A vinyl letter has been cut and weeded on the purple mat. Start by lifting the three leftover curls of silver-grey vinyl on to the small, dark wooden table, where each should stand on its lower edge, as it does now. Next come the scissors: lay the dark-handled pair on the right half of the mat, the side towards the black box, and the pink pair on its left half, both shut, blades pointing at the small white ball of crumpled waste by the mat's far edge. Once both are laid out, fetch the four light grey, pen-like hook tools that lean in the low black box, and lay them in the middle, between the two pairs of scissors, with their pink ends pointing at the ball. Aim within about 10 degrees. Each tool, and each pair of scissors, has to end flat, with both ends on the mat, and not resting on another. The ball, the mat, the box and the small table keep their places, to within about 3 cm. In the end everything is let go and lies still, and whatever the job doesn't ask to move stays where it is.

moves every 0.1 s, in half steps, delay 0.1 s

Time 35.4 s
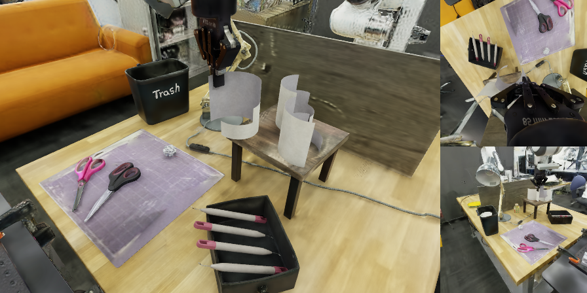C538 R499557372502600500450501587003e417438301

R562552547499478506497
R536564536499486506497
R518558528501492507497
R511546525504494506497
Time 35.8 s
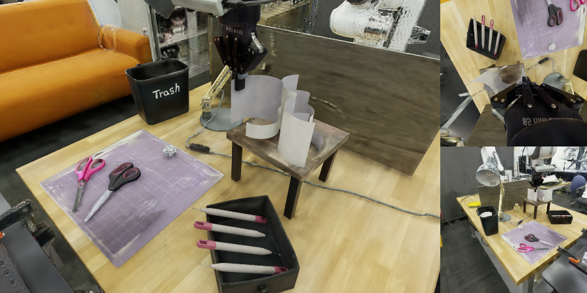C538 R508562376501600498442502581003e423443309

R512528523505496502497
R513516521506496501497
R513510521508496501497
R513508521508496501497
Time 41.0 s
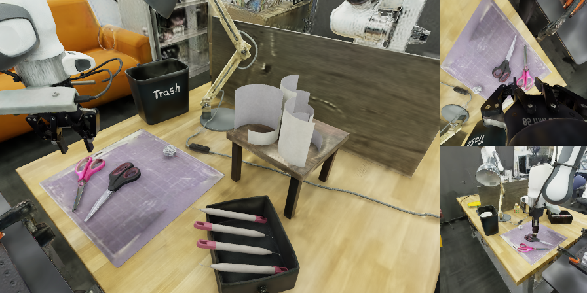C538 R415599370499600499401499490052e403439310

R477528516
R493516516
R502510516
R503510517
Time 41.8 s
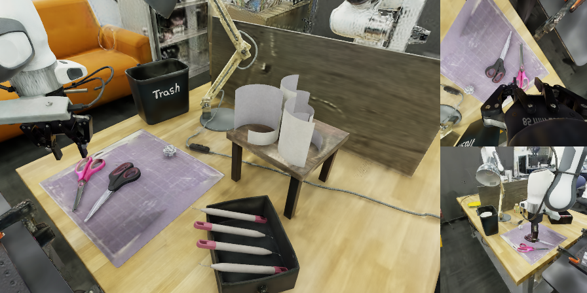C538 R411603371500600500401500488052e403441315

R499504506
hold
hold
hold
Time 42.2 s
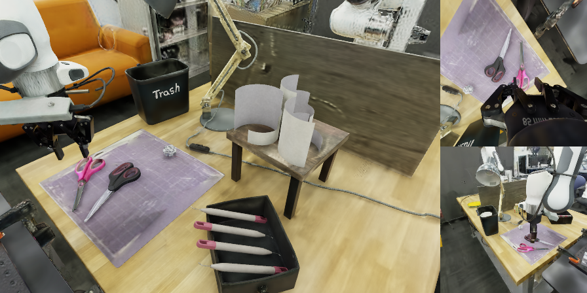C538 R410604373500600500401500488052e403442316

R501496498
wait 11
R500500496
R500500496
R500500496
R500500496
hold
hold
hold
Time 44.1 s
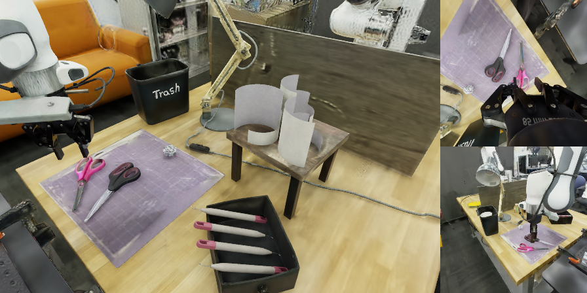C538 R411604372500600500401500488052e403442316

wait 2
R502530501
R501554503
R500566504
R499576506
R498576510
R497570516
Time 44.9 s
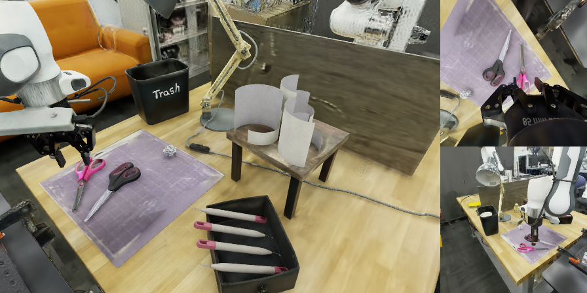C538 R411609371500600500401500488052e404445321

R498562519
R500552520
R501546518
R501542518
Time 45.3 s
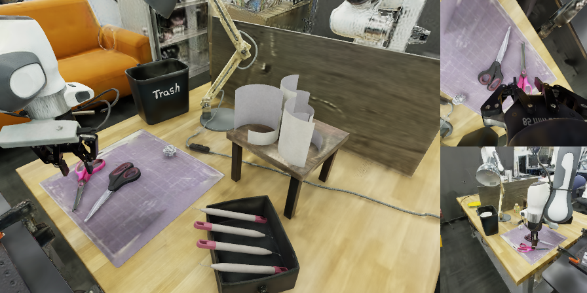C538 R411616371500600499401500488052e405450327

R500540515
R498540514
R498538514
R498532514
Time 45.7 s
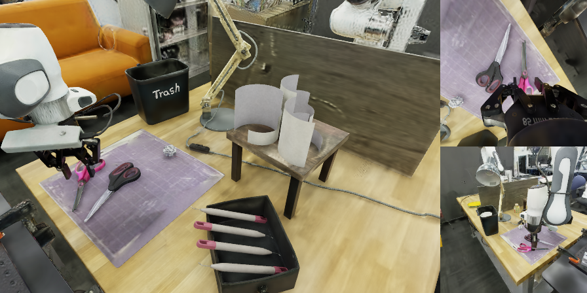C538 R411619371500600499401500488052e405452330

R500526515
R501522513
R501520513
R499520513
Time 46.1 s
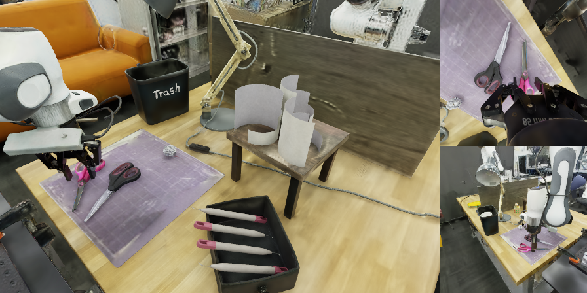C538 R411620371500600499401500488052e405454331

R499518513
R498518510
R499514508
R498508504
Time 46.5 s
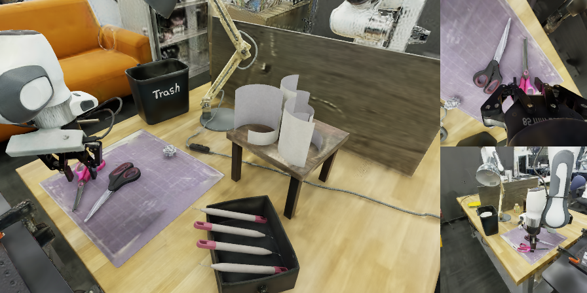C538 R411622372500600500401500488052e405455332

hold
hold
R500496500
R501494498
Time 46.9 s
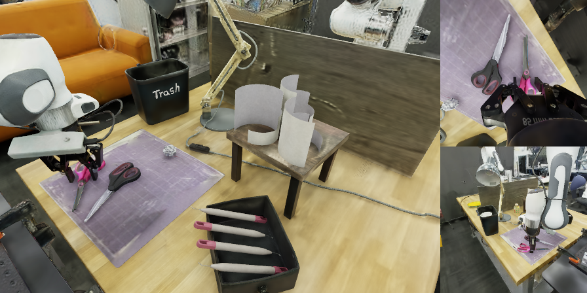C538 R410623373500600500401500488052e405456334

R501496498
R501496498
R501496498
R501496498
R501496498
R501496498
R499496497
R499496497
R499496497
R499496497
R499496497
R500498496
R500498496497498501460
R499500497497498501460
R499500497497500501460
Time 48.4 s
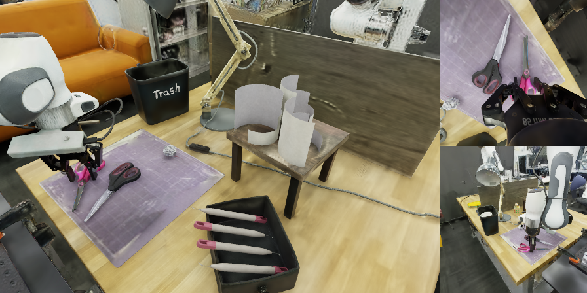C538 R411622373500600500401500488043e405456333

R501500498497500501462
R501500498497500501470
R501500498497500501470
R498502499499500502470
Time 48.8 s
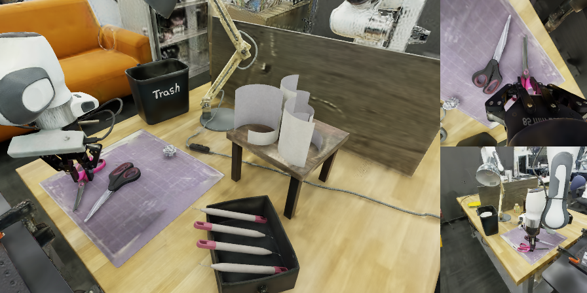C538 R411622373500600500401500488030e405456333

R498502499
hold
hold
hold
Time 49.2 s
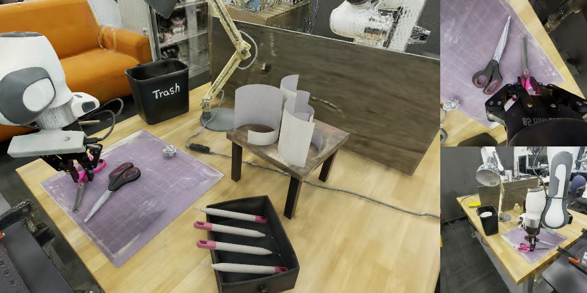C538 R411622373500600500401499489030e406456333

hold
hold
R500480500
R500458500
R504442506501472498490
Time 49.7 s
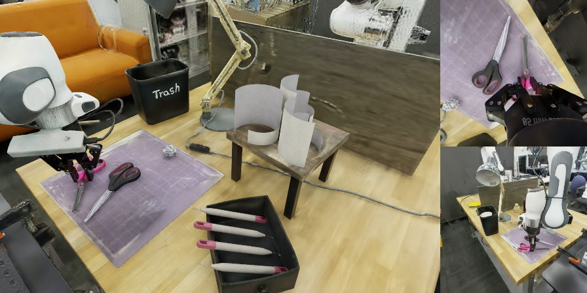C538 R410622372499600499401499488030e406455332

R509432510501448498490
R515438515503422499490
R520448518503408499490
R527464523502400501490
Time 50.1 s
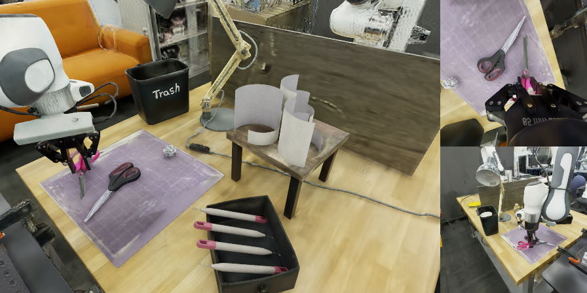C538 R411614375500600499408499461030e407450327

R528478526500398500490
R528490536502396501490
R527498543502396501490
R523508546502394501490
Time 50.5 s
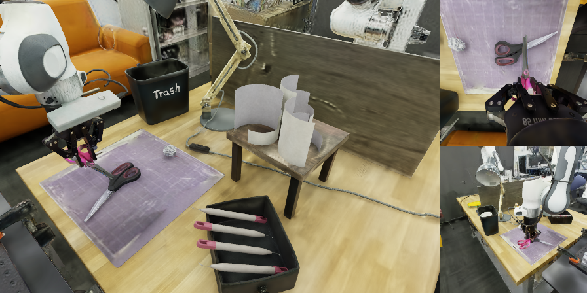C538 R416610377500600498441499419030e413448322

R521518547502394501490
R515532544501394503490
R512542542501394503490
R505558537500416504490
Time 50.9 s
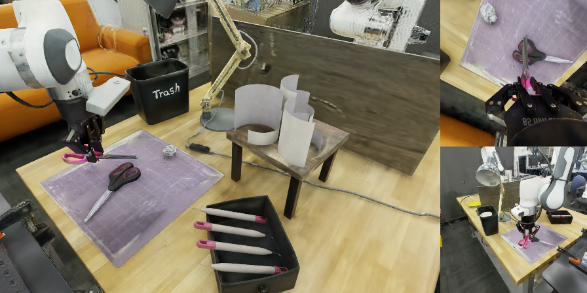C538 R420611381502600499494499400030e419450322

R500572530500438504490
R493568525502464505490
R492562523503480503490
R495544522503492503490
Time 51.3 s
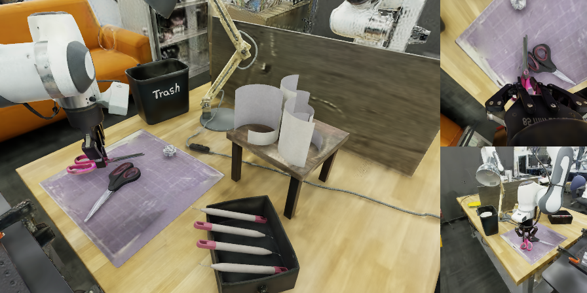C538 R421617383502600498525497403030e424456326

R494528524505496502490
R491518525505498502490
R492514523505498502490
R491512520505498502490
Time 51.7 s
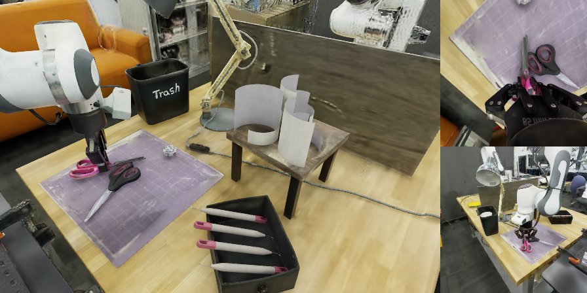C538 R421620383501600497527497404030e426458328

R492514518505498502490
R491514516505500502490
R493512510
R497506507
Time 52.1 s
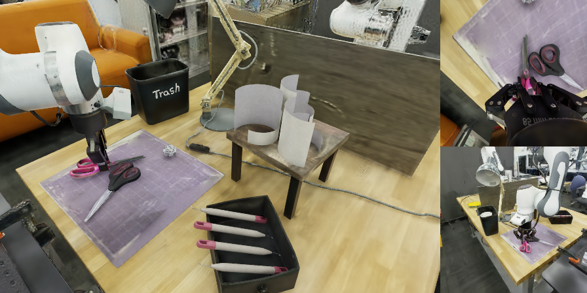C538 R421621385501600499528498404030e425459329

R500502504
hold
hold
hold
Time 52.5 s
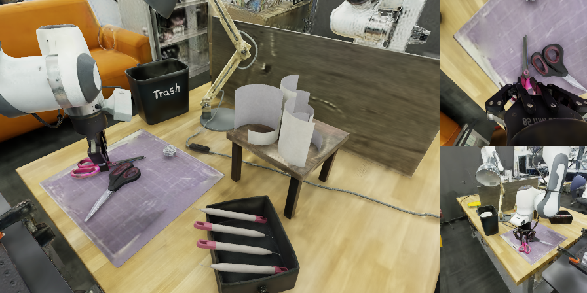C538 R420622386500600500528499404030e425460330

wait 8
R499498497
R499498497
R499498497
R499498497
R499498497500500500514
R499498497500500500514
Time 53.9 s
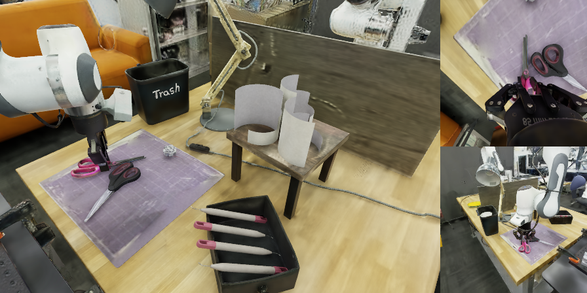C538 R421622386500600500527499404030e425460330

R499496497500500500514
R499496497500500500508
R499496497
R499496497
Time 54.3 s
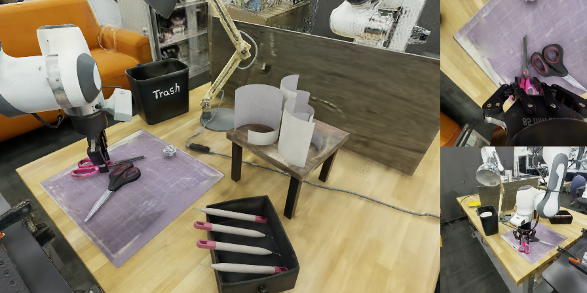C538 R420622386500600500527499404044e425460330

R499496497
R498496499
R500474500
R500454500500502500500
R504438491500532500500
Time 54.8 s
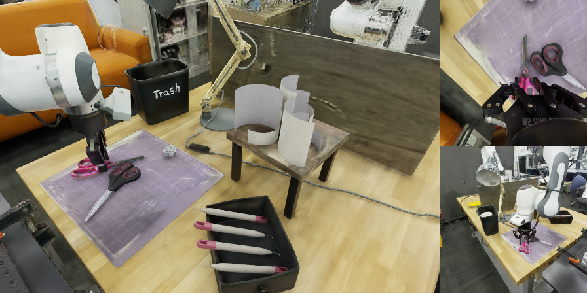C538 R420621386500600500527500404044e425459329

R512432479496560498500
R515438465495584498500
R514446458495596498500
R515458452495604498500
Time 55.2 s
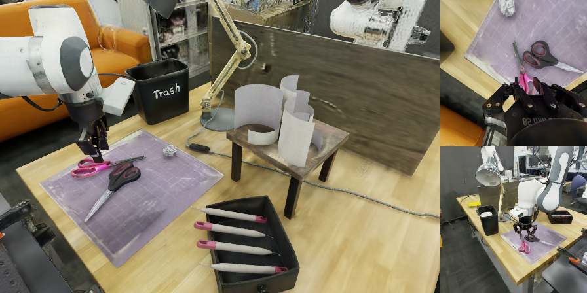C538 R421612385499600502496502400044e423453323

R517464448495606498500
R517472448495608498500
R518474451496608498500
R517478453499610497500
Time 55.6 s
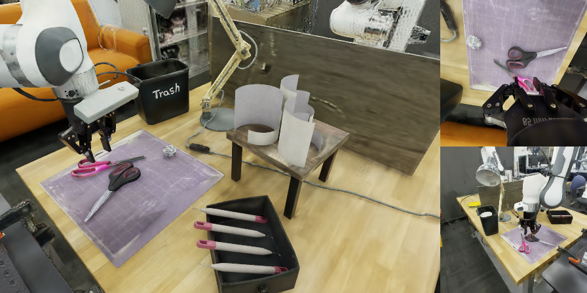C538 R423607378499600500443499418044e418447318

R519480454499610497500
R519484454499608497500
R516486455499608497500
R518488455501608498500
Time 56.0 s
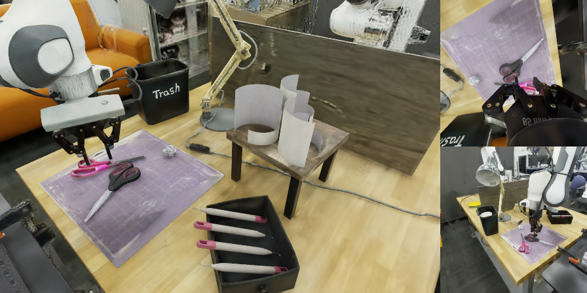C538 R426605370499600499407499462044e414443315

R516490455501610498500
R518492451501594498500
R518494449499580497500
R514496464498552499500
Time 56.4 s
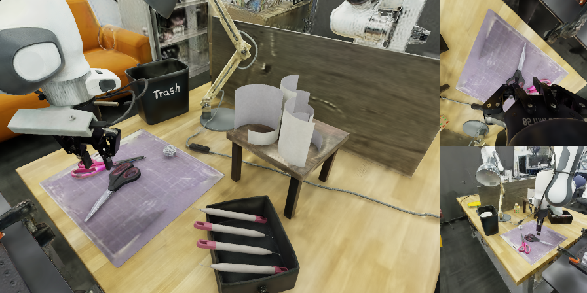C538 R429604363499600500401499515044e411441312

R508496482500528500500
R502496496500512500500
hold
R500500504
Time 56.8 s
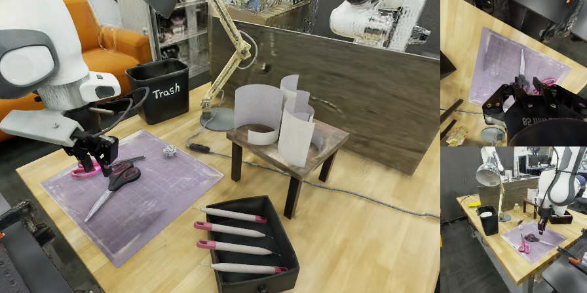C538 R430604359499600499405499531044e410440311

R500500504
R500500504
R500500504
R500500504
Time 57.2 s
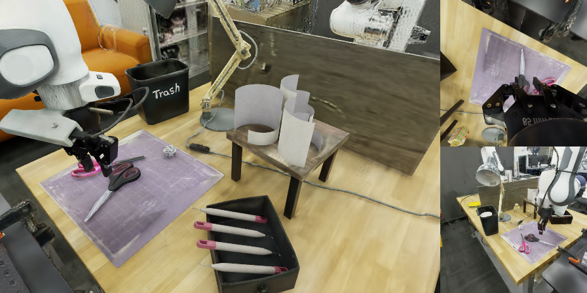C538 R430603359499600500405499532044e410440311

R500500504
R503500503
hold
hold
hold
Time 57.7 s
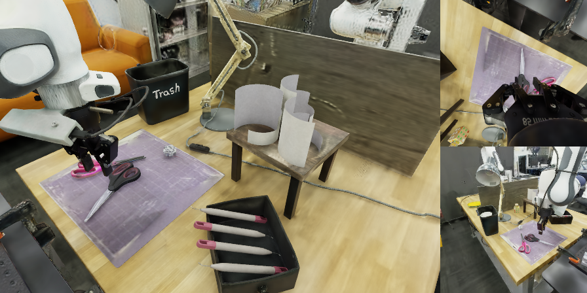C538 R430603359499600500405500532044e410440311

hold
hold
hold
hold
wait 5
